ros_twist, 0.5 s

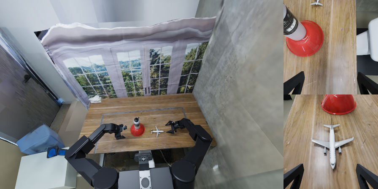R 460 -273 91, 7 84 -54, 99 -10 -3, 79. L 401 160 197, 3 -56 -83, -100 -2 -2, 79. Camera -65 0 1227, 68 -3 -74, -8 -100 -3

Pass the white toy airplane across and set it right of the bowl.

right_twist: {linear: {x: 0.001, y: -0.003, z: 0.009}, angular: {x: 0.00, y: 0.00, z: 0.00}}
right_gripper: {position: 0.080}
left_twist: {linear: {x: 0.000, y: 0.000, z: 0.000}, angular: {x: 0.00, y: 0.00, z: 0.00}}
left_gripper: {position: 0.080}
